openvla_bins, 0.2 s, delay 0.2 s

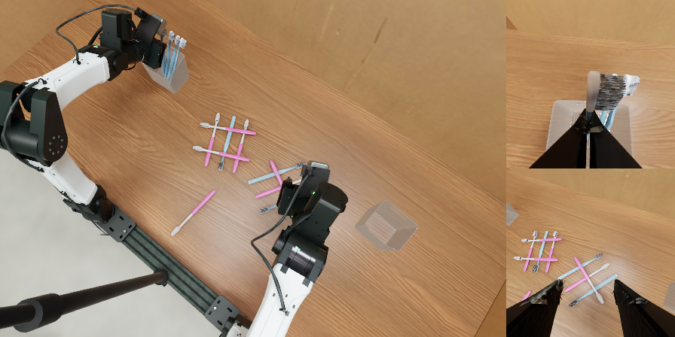R 113 37 741, 6 -49 87, 98 19 4, 54. L -264 -357 924, 39 -43 81, 84 52 -13, 4. Camera 946, 1 -26 -97

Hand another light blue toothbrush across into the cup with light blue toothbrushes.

128 128 128 129 129 127 142 128 128 129 128 128 128 0
